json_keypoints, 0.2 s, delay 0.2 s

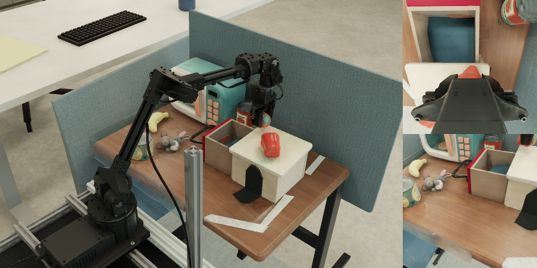R 416 -65 134, -2 0 -100, 100 7 -2, 38. Camera -337 -606 734, 58 58 -58, 71 -71 0
{"arm": {"points": [418.5, -64.2, 254.3, 386.8, -66.8, 135.0, 444.5, -62.8, 133.7]}}

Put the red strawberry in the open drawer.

{"arm": {"points": [376.4, -9.9, 254.8, 350.2, -29.4, 136.6, 401.1, -25.9, 135.7]}}
